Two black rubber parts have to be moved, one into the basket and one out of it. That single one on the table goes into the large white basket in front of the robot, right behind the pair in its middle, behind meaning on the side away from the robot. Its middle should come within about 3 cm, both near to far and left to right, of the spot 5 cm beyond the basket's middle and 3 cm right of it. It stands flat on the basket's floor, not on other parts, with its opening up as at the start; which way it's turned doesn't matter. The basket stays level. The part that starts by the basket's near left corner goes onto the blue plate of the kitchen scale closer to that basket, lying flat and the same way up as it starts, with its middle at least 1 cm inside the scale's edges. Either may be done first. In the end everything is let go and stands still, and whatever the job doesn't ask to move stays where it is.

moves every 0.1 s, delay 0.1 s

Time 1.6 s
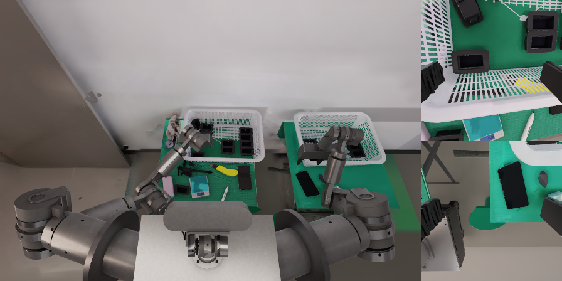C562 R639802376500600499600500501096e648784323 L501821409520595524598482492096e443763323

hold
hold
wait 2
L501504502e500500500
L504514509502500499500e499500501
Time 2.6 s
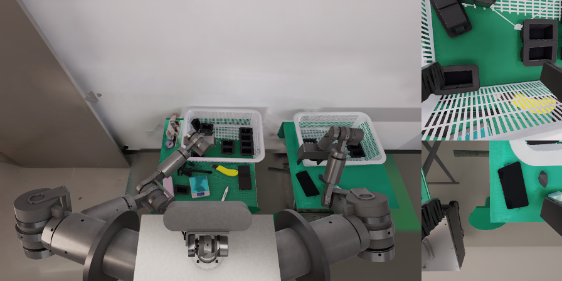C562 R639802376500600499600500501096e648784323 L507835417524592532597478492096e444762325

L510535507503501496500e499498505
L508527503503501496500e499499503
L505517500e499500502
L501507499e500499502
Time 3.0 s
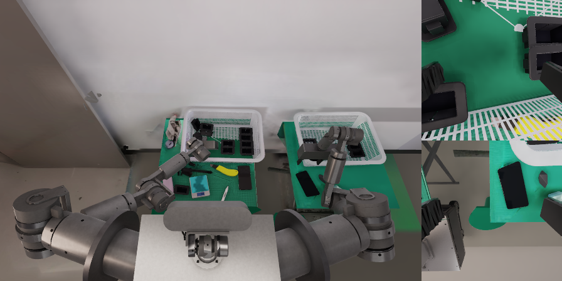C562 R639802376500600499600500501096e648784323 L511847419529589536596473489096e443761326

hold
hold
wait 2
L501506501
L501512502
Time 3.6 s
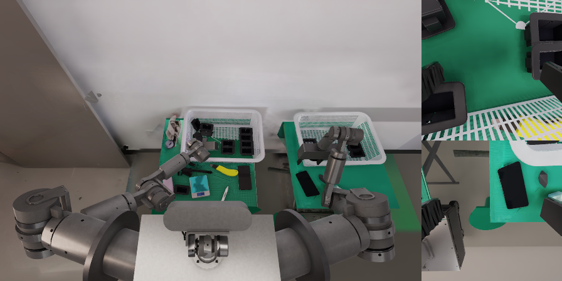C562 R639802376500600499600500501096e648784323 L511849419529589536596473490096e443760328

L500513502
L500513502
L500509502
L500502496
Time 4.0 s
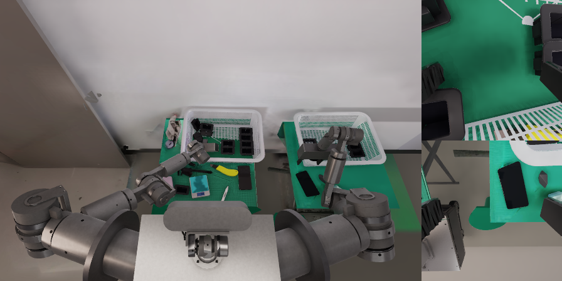C562 R639802376500600499600500501096e648784323 L511854420529589536596473490096e444758330

L500500489
L506499492500501497500
L512499496500502495500
L509499499500502496500
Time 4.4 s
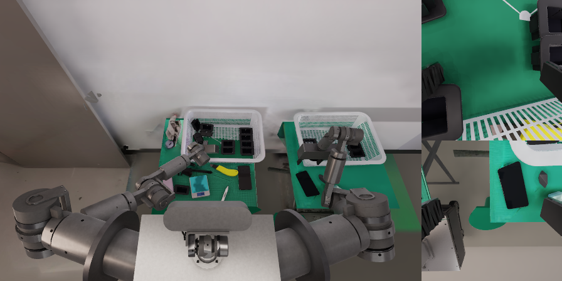C562 R639802376500600499600500501096e648784323 L514853417533587536594469488096e443760327

L509499497500502496500
L511498496500502495500
L509498497500502496500
L509498495500502496500
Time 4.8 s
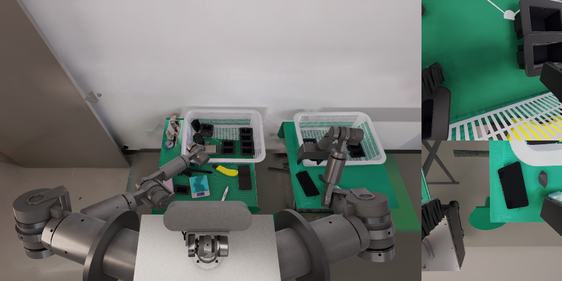C562 R639802376500600499600500501096e648784323 L518852416540585535592463486096e443761326

L511498493500502495500
L508499494500501496500
L508499493500501497500e494507497
L510499490500502496500e492508495
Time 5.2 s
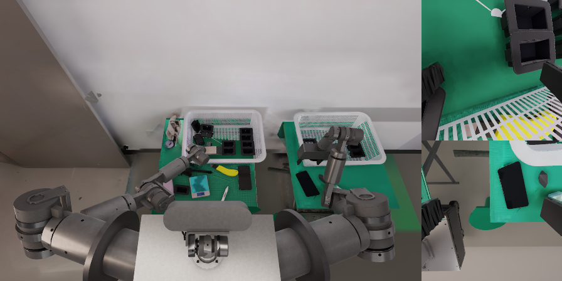C562 R639802376500600499600500501096e648784323 L522851413546582534589457484096e442763324

L505500493500502497500
L505497499
L505494504
L502491506
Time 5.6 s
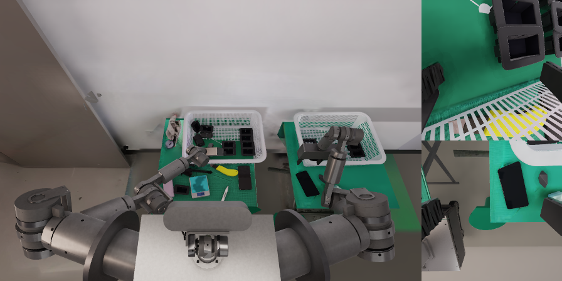C562 R639802376500600499600500501096e648784323 L525850412549581533587455482096e441764324

L499489507
L498489507
L493495507502499502500
L489501507502497504500
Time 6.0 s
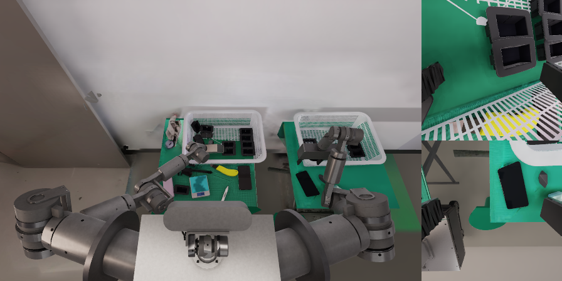C562 R639802376500600499600500501096e648784323 L523846415547581534588456483096e441763325

L488503506502496505500
L488502506502496505500e494502502
L489503505502496504500e494502503
L488503507503497505500
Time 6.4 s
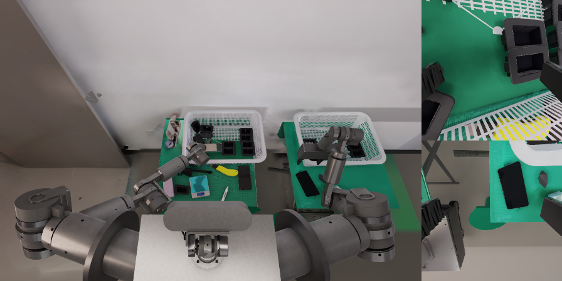C562 R639802376500600499600500501096e648784323 L518847418539583539592463487096e440764326

L488503506502496505500
L488502506502496505500
L489502505502497505500
L490502505501497504500
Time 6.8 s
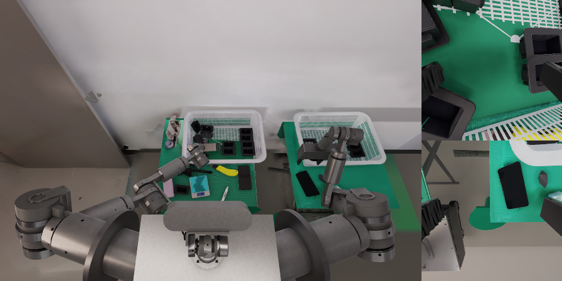C562 R639802376500600499600500501096e648784323 L513848420530585544595470492096e440764326

L494501504501498502500
L495501503501498502500
L493502503501497503500
L493501504501497503500
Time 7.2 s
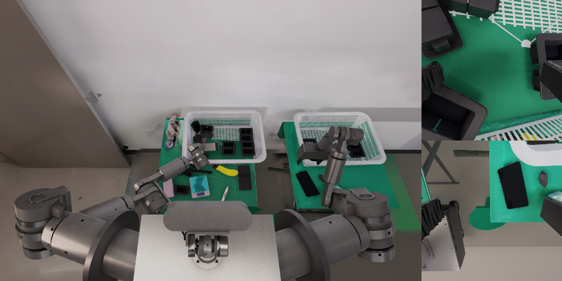C562 R639802376500600499600500501096e648784323 L510849422525585546596474495096e440763327

L493501504501498503500e497498505
L494500503501498502500e496498505
L494500503502499503500
L496501502501499502500
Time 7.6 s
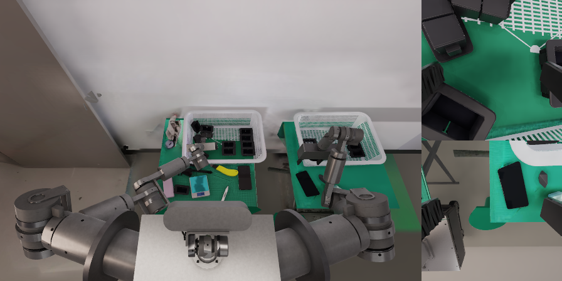C562 R639802376500600499600500501096e648784323 L507849423520585548598478498096e440762328

L496501502500498501500
L496501503501499502500
L497500502
L497500501500499501500
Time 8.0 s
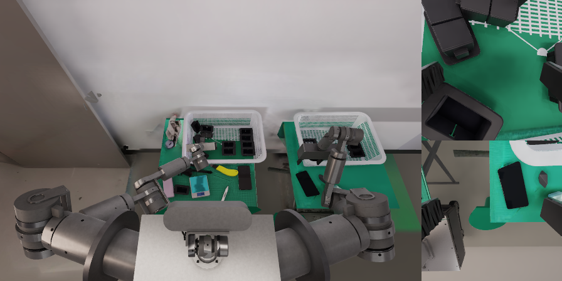C562 R639802376500600499600500501096e648784323 L505849424518585550598480499096e441761328

L497501501
L495496503501498502500
L491493505502497504500
L495496503501498502500
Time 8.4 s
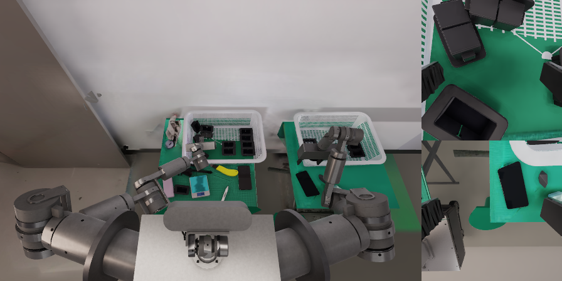C562 R639802376500600499600500501096e648784323 L502848426513585551599484502096e441760328

hold
hold
hold
L498505498503497502500
L495510496505494504500
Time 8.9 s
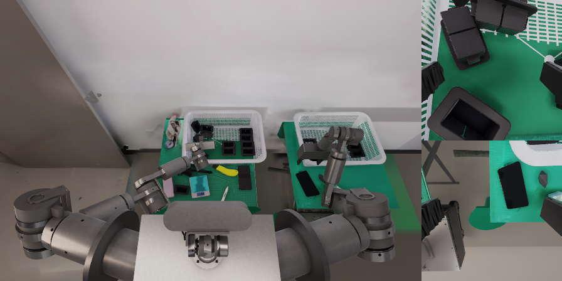C562 R639802376500600499600500501096e648784323 L502849426510584553599485505096e442759328

L497507496503497503500
L500507499
L500512500
L500512500
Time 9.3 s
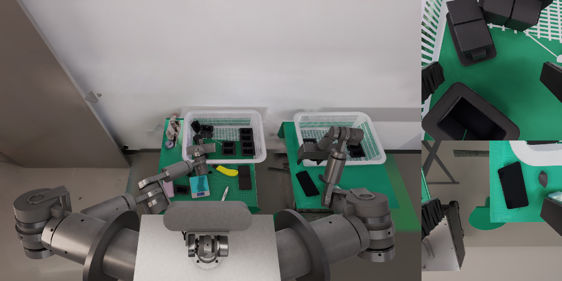C562 R639802376500600499600500501096e648784323 L501853425507583556599487507096e445757327

L505504498499504498500
L509500496497507496500
L509499496496508495500
L508500496496508494500
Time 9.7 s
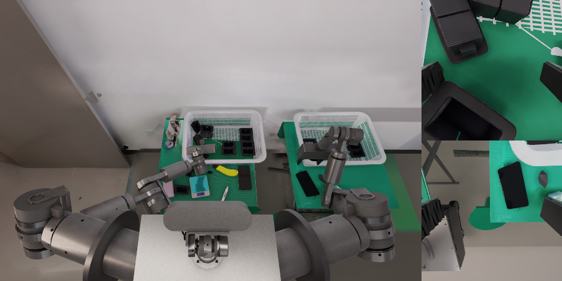C562 R639802376500600499600500501096e648784323 L504854424516584552598482498096e443759327

L511499500499506496500
L512500502501503498500
L514498503
L514498504500502498500
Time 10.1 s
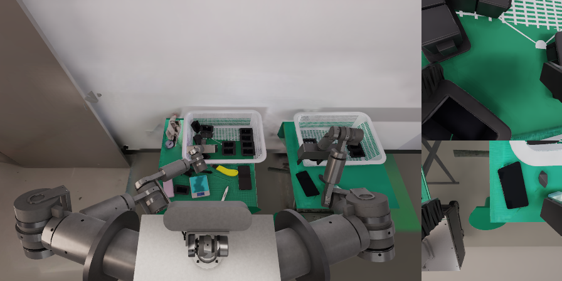C562 R639802376500600499600500501096e648784323 L509854424523584550597477493096e443758328

L511497503e514478509
L510498500502503498500
L513498499503504497500
L511500498502504497500
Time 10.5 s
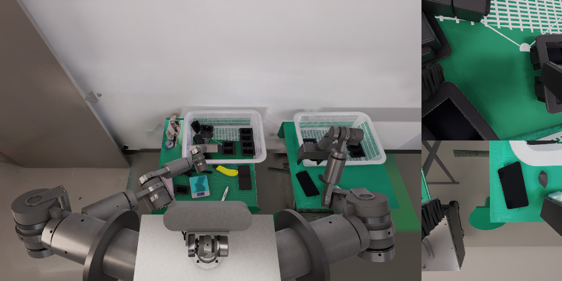C562 R639802376500600499600500501096e648784323 L515853424529581551596474487096e447752330

L510499498501503497500
L509499498501503498500
L508499499501503498500
L507499499501502498500e497505500
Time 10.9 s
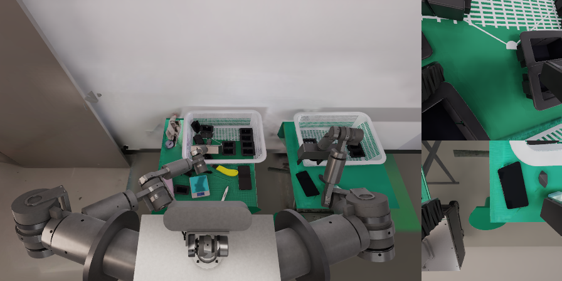C562 R639802376500600499600500501096e648784323 L519853424535579551594470483096e447753330

L505500499e496506499
L501497501
L499492503
L498490500
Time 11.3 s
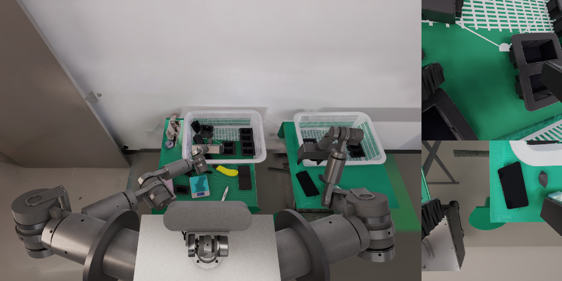C562 R639802376500600499600500501096e648784323 L520850424536578551593469482096e445756329

L498488498
L498489497
L499493498e490510497
Le493504501
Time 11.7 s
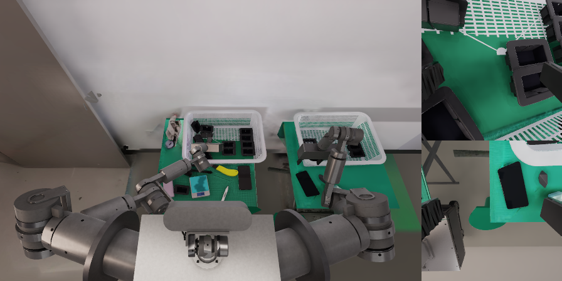C562 R639802376500600499600500501096e648784323 L520846423536578550593468482096e442762325

hold
hold
hold
L497501499499499501500e500501499
L489503495496496504500e502500498
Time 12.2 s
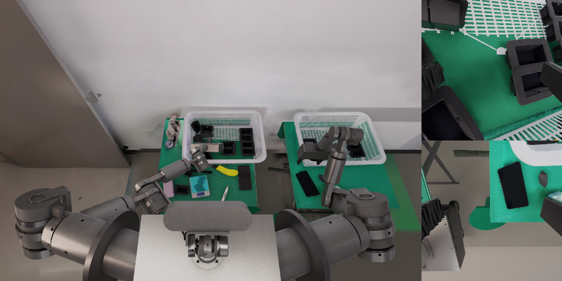C562 R639802376500600499600500501096e648784323 L519846423535579550594470483096e442762325

L480503490493491508500e506498497
L476502487492489509500e508496496
L479500487493490507500e507497497
L487500491495493505500e505497498
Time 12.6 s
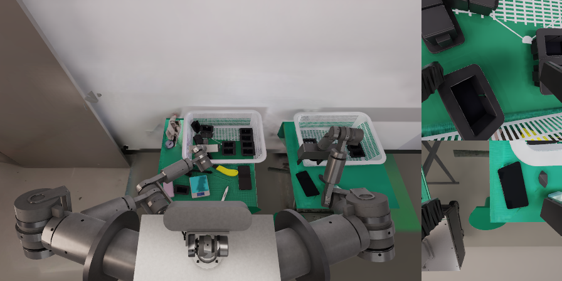C562 R639802376500600499600500501096e648784323 L509848418517588545598481500096e444761324

L495500497498497502500e503497500
hold
hold
hold
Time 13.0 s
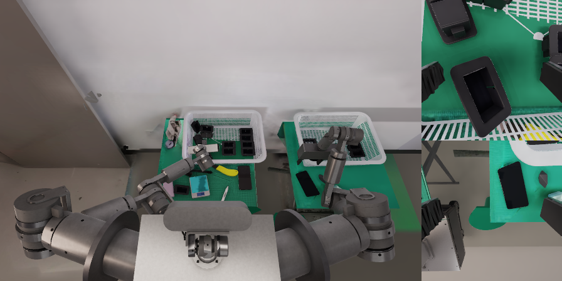C562 R639802376500600499600500501096e648784323 L507847417514589544598483502096e445760324

hold
L497503499499500501492
L494507498498500501492
L493507499498500501500
L494506499
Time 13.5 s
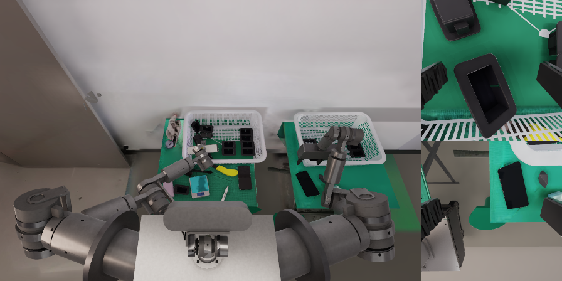C562 R639802376500600499600500501096e648784323 L505850417513590542599484503090e445760325

L497506499
L499507499
L500506500e501494507
L500505501e501493507
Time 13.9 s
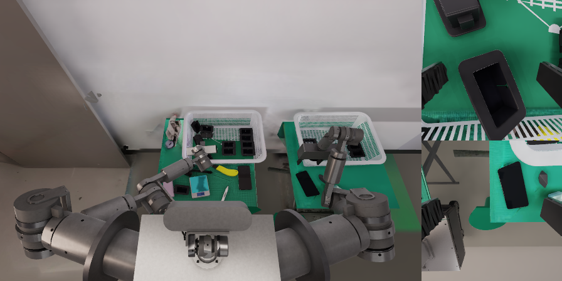C562 R639802376500600499600500501096e648784323 L505853416513590541599484503089e444760326

L499505501
L500505500
L500504500
L500503500
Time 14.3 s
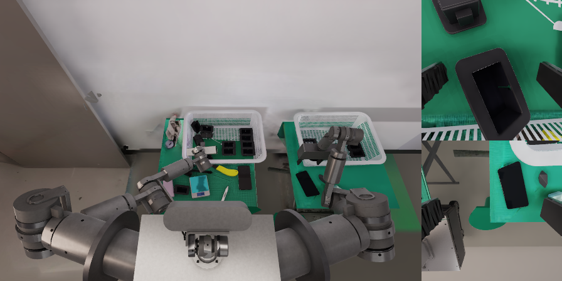C562 R639802376500600499600500501096e648784323 L505855416513590541599484503089e445758327

L500503500
L500503501e504492504
L500502501e504492504
L499502501
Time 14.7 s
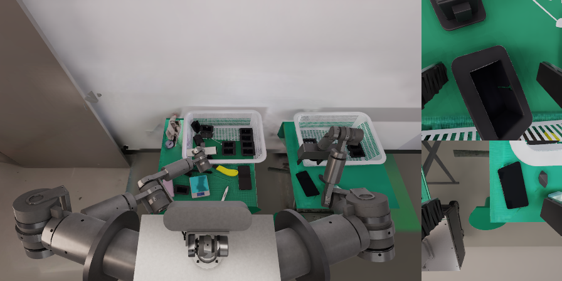C562 R639802376500600499600500501096e648784323 L505856416513590541599484503089e445757328

L499502501
L500502500
L501502500
L501502500
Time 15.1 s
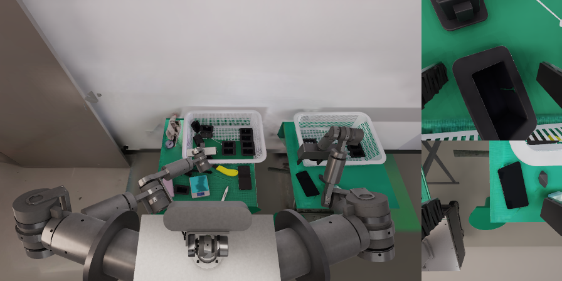C562 R639802376500600499600500501096e648784323 L505857416513590541599484503089e446755329

L500501500
L500502500
L500503500
L501501500
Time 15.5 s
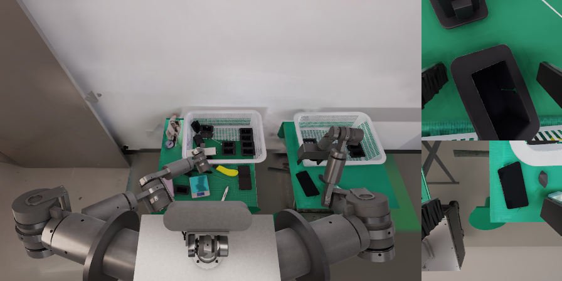C562 R639802376500600499600500501096e648784323 L505858416513590541599484503089e447753329

L500502500
hold
hold
hold
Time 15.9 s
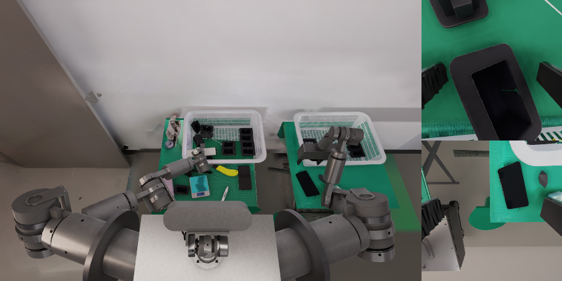C562 R639802376500600499600500501096e648784323 L504859416513590541599484503089e448753329

hold
hold
L500500500500500500460
L500500500500500500460
L500500500500500500460
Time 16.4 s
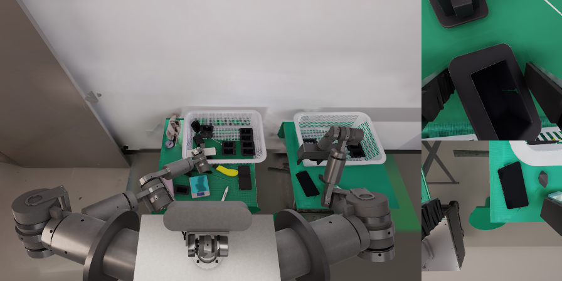C562 R639802376500600499600500501096e648784323 L504859416513590541599484503060e448753329

L500500500500500500460
L500500500500500500460
L500500500500500500460
hold
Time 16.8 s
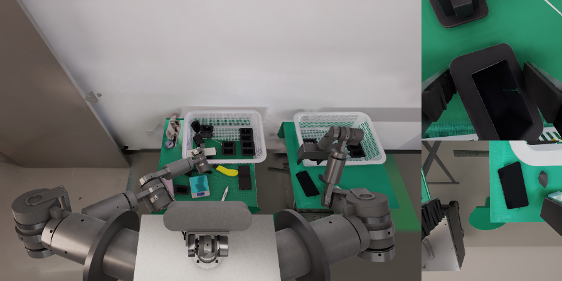C562 R639802376500600499600500501096e648784323 L504859416513590541599484503060e447754329

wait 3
L501498500e500501500
L505492501e499502499
L508484502e498505498
L511475502501501500490e496507496
L510469502e495509495
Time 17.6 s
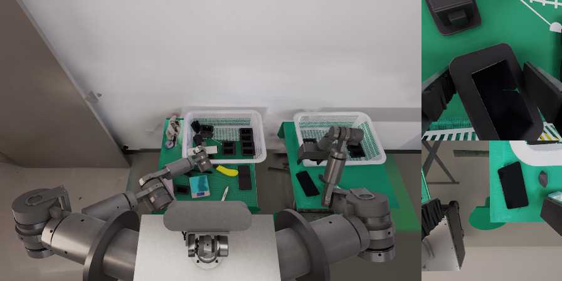C562 R639802376500600499600500501096e648784323 L508851417513590542599484503060e447755328

L508463502e494509496
L504459502e494509495
L499457500e494511494
L494456498e493512493
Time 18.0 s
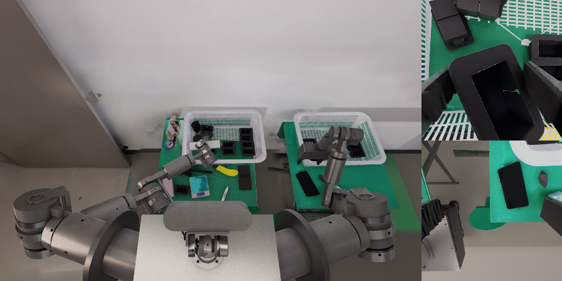C562 R639802376500600499600500501096e648784323 L509833418513590542599485502060e444759326

L490459497e494511493
L486462495e494510493
L484466493e494509494
L485473494499500500490e496507496
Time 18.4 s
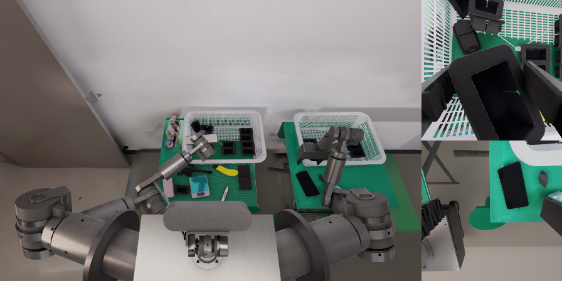C562 R639802376500600499600500501096e648784323 L503816415513590542599484502059e442763323

L487481495e497504497
L493489497e498503498
L497496499e499502499
L500500500
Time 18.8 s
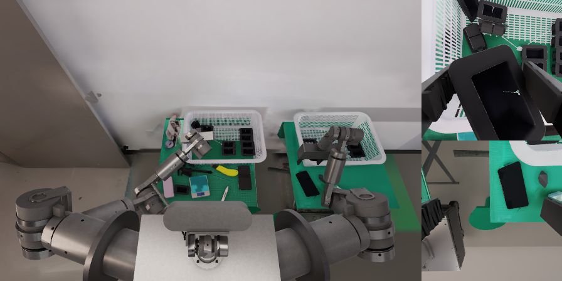C562 R639802376500600499600500501096e648784323 L500811414513590541599484503059e440766322

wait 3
L498502498501499499490e497504496
L494506490503499499490e490515488
L490512478504501499490e481526477
L489515465506502498490e473534466
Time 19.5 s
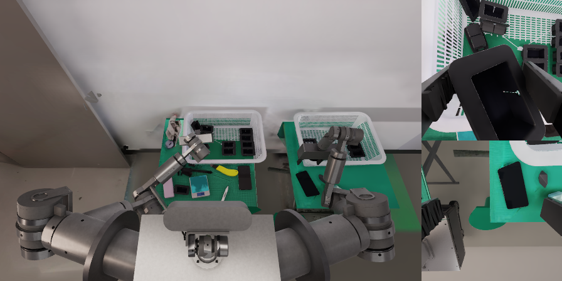C562 R639802376500600499600500501096e648784323 L497813409515588545598483502059e435772315

L491515451506503496490e466537457
L494516438504505496490e463535451
L498511433504506495490e463529450
L500507433502506494490e466522453
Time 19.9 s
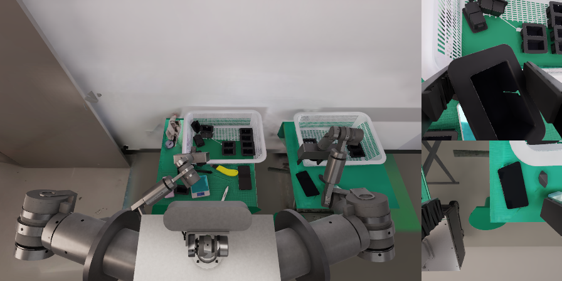C562 R639802376500600499600500501096e648784323 L496817385524582552597476493059e422785298

L500504442500505495490e472515463
L500502463500504497490e483508477
L500502486e494503491
L500501497
